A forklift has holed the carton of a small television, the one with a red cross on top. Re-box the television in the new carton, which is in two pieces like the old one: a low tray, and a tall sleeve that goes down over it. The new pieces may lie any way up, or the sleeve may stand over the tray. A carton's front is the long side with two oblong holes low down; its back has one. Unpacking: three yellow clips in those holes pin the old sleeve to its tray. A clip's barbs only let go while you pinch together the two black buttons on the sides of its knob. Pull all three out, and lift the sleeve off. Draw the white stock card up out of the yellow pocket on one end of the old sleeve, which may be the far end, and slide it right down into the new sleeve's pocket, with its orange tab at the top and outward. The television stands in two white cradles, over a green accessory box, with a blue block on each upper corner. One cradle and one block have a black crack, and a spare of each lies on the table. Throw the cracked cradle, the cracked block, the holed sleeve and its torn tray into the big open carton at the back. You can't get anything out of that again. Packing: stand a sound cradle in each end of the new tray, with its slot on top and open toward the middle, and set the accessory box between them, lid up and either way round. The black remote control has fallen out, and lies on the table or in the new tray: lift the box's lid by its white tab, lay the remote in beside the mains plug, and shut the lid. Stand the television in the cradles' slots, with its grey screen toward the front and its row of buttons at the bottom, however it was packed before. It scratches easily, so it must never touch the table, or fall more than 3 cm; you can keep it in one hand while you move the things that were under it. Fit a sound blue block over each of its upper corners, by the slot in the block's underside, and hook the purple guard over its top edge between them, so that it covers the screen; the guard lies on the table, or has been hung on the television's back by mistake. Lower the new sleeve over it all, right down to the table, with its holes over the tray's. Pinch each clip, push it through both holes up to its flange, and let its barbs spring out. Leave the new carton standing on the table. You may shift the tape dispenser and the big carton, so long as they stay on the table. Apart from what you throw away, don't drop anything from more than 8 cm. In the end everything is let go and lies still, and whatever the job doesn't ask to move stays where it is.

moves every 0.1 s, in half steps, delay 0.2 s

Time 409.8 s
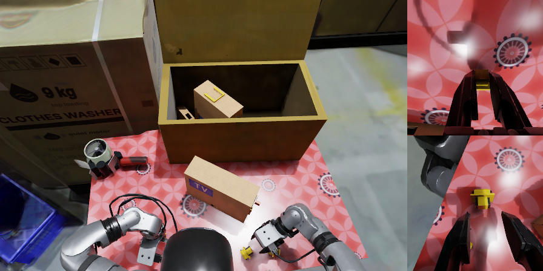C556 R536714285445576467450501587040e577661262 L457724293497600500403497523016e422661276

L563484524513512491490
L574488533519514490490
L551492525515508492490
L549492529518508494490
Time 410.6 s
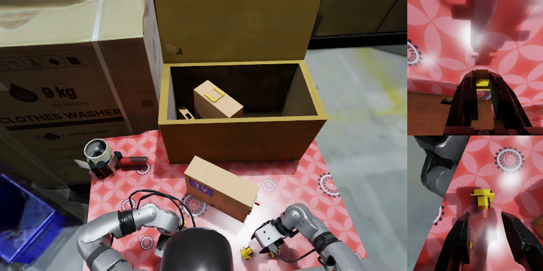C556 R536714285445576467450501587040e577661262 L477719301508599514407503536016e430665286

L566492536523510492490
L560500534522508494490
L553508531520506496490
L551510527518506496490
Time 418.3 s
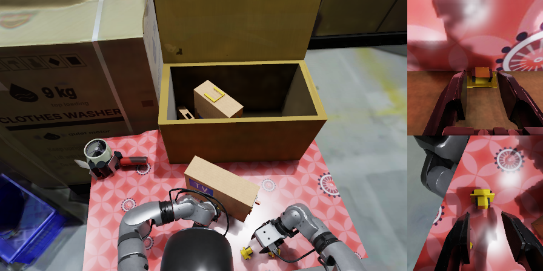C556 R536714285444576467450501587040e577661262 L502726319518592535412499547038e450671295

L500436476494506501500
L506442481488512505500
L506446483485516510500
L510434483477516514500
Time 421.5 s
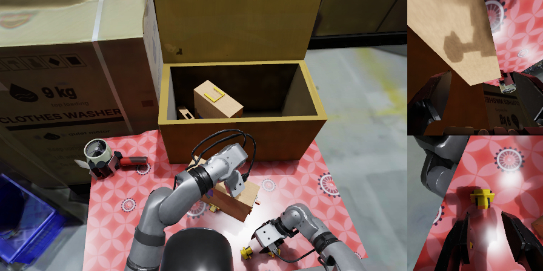C556 R536714285444576467450501587040e577661262 L499678331469593518428489431079e478628292

L492504517505458485500e512508499
L490504517505462487500
L492498517507474491500
L489496513506484495500
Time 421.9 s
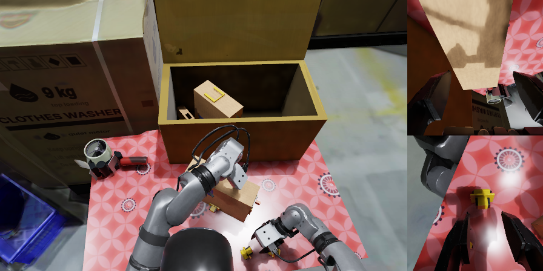C556 R536714285444576467450501587040e577661262 L500680332473596511446494416079e480631292

L489494513504492500500
L489494511504494500500
L487492513504494500500
L487492511504494500500
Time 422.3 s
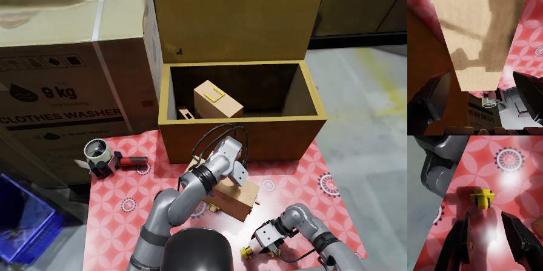C556 R536714285444576467450501587040e577661262 L500681332476596510451497413079e481631292

L487490511504494500500
L487490511504494500500
L487492511504494500500
L489492511504494500500
L489490511504494500500
L489490511506494499500
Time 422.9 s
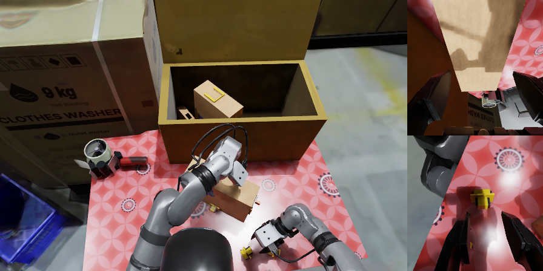C556 R536714285444576467450501587040e577661262 L500681332476596510451496413079e481631292

L489490511506494499500
L489492511504494500500
L489490513504494500500
L489488513506494499500
L489492511504494500500
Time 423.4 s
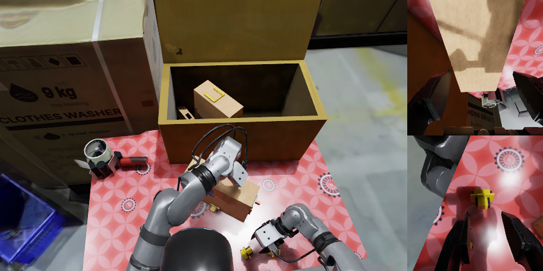C556 R536714285444576467450501587040e577661262 L500681332476596510451497413079e480631292

L489492509504494502500
L489490511504494500500
L489490513506494499500
L489490513506494499500
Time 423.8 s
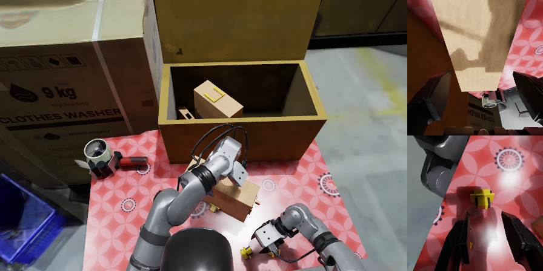C556 R536714285444576467450501587040e577661262 L500681332476596510451497413079e480631292

L489490511504494500500
L489490511504494500500
L489490511504494500500
L489490513506494499500
L491494515506494499500
L492496517504494500500
L488504517504494500500
L486512517504494500500
L479520516506494499500
L477526516506492499500
L479516514504494502500
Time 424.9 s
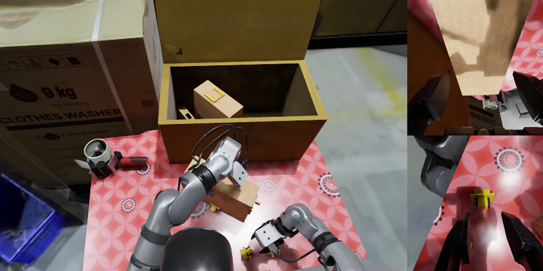C556 R536714285444576467450501587040e577661262 L500684333477597510451497413079e481633293

L481514514504494502500
L481512516504494502500
L483514514504494500500
L483510514504494502500
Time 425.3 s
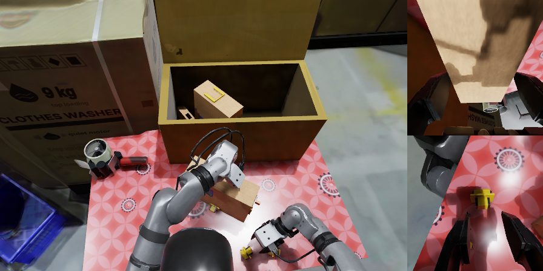C556 R536714285444576467450501587040e577661262 L499688333477597510451497413079e479634294

L483508514504494502500
L483506514504494502500
L485508513504494500500e500498498
L483508514504494502500
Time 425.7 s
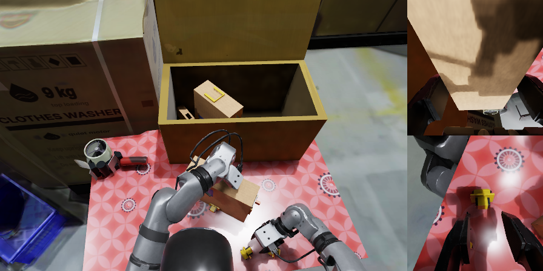C556 R536714285444576467450501587040e577661262 L498691334477597509451497413079e479635295

L485502512504494502500
L487494513506496501460
L489492511506496501460
L489490513506496499460
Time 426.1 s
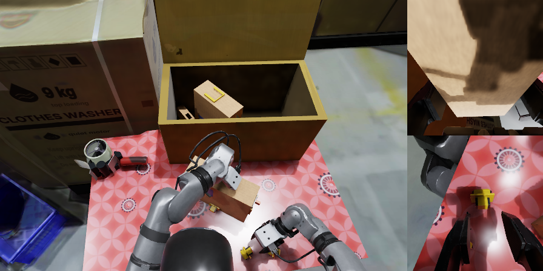C556 R536714285444576467450501587040e577661262 L497693334476597509452496413076e479635295

L489492511504494500460
L489492513504494502460
L489490513504494502490
L489490513506494501490
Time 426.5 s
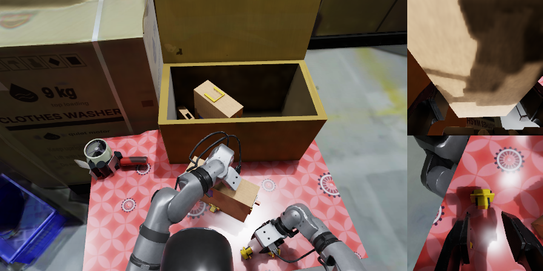C556 R536714285444576467450501587040e577661262 L497693334476597510451497413073e479635294

L489492513506494499490
L489492513506494499490
L489492513504496500490
L489490513504496502490
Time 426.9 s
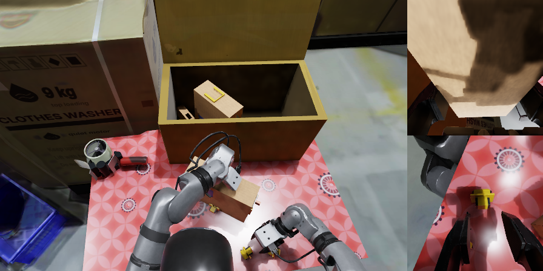C556 R536714285444576467450501587040e577661262 L497693334476597509452497413073e479635294

L489490513504496502490
L489490513506494501490
L487492513506494499490
L487492513506494499490
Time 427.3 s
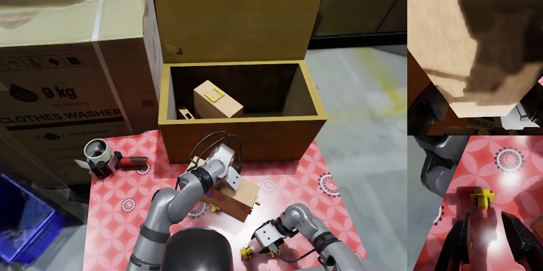C556 R536714285444576467450501587040e577661262 L497693334477597510451497413073e479635294

L489492513504496502490
L489492513504494502490
L489490513504494502490
L489492513506494499490
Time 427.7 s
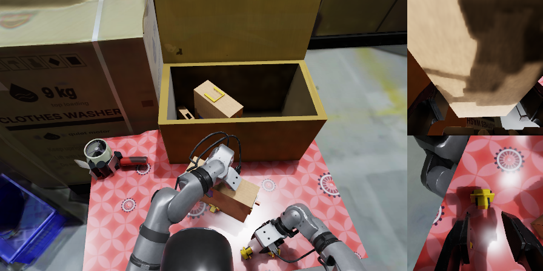C556 R536714285444576467450501587040e577661262 L497693334476597510451497413073e479634294

L489492513506494499490
L487492513504494502490
L487490513504494502490
L487490513504494502490
